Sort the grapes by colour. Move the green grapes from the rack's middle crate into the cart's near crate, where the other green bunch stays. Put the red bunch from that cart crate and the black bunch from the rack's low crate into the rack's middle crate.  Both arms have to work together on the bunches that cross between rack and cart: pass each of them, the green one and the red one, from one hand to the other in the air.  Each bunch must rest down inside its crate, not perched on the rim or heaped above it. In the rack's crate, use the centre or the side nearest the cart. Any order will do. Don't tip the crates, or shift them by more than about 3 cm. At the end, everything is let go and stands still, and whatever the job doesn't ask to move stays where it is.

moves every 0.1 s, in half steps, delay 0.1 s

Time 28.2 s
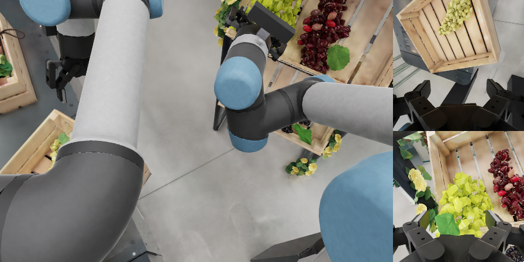C566 R539641385528542586583534456085 L432664344487585449574542552085

R522528562
R519524553
R514516536
R508510523
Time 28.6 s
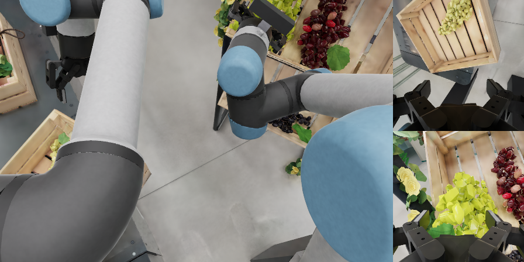C566 R541645392529542586583534456085 L432664344487585449574542552085

R506504512501500498460
R504500505501500498460
R503498502501500498460
R501498498
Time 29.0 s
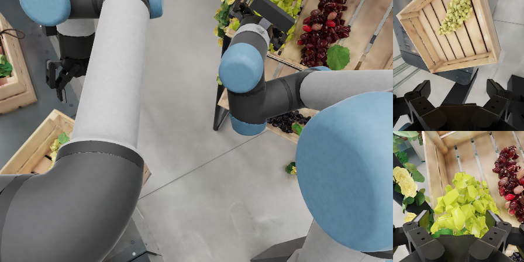C566 R542645394529542586583534456080 L432664344487585449574542552085

R501498498500500500460
R500500497500500500460
R500500497500500500460
R500500497500500500460
